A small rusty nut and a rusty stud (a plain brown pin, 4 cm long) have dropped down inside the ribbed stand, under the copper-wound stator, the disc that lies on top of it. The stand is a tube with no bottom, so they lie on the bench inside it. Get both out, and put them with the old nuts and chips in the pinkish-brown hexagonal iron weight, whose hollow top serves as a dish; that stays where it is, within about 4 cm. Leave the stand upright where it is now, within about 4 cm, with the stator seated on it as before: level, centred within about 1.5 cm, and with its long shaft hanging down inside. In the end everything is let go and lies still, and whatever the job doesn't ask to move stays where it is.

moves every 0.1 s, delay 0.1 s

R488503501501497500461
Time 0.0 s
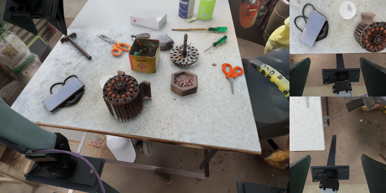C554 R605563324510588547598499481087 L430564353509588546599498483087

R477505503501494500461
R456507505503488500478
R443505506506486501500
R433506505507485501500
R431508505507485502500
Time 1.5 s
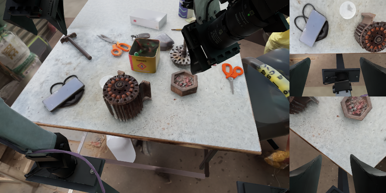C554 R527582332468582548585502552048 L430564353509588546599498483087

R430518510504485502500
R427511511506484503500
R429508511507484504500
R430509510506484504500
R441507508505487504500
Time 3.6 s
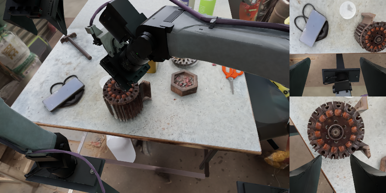C554 R479600338451578539561500579048 L430564353509588546599498483087

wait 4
R493508505
R486517511
R483523513
R486525511
R489518508
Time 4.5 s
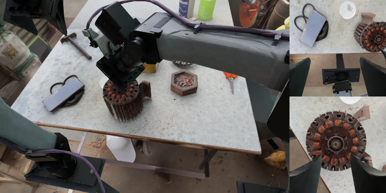C554 R474605342450578539561500579048 L430564353509588546599498483087

R490510507
R492505506
R494505504
R497504502
R499503501
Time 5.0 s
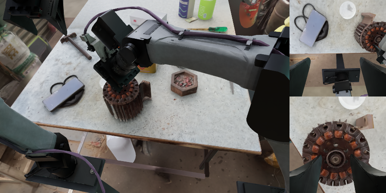C554 R471610344450578539561500579048 L430564353509588546599498483087

hold
hold
R500502499
R501502499
R501502499
R501502499
R500502499
R500502499
R501502499
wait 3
R501502500500500500460 L500500500500500500460
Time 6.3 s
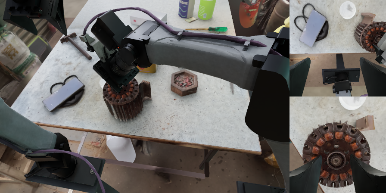C554 R470610344450577539561500579048 L430564353509588546599498483087

R501502500500500500460 L500500500500500500460
R502502500500500499470 L500500500500500500460
R501502499499500500470 L500500500500500500480
R501502499499500500470 L500500500500500500489
R501502499
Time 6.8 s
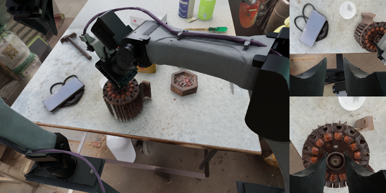C554 R470610345450577539561499579030 L430564353509588546599498483029

R501502499
R501502499
R501502499
R501502499
R495487503503500504490
R489471508507500509490
R486448510510500514490
R485425512514500518490
R486396512518501522490
R486366513522501528490
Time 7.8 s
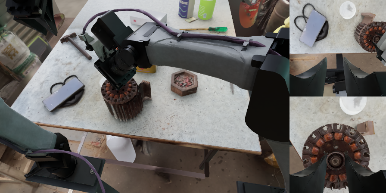C554 R468609345447575540561500579030 L430564353509588546599498483028

R491342509524501530490
R496318505526501533490
R504294504528502536490
R511276504531502539490
R512290502530502538490
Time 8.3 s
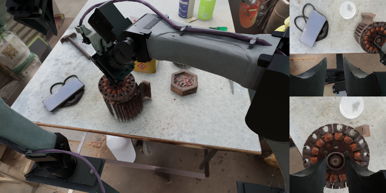C554 R467602346445573541561500579030 L430564353509588546599498483028

R533305511529507535490
R555323523527512531490
R574343534525516527490 L509507500499494500500
R587357542525521524490 L518513499499488500500
R595369536524523521490 L533522498498478499500
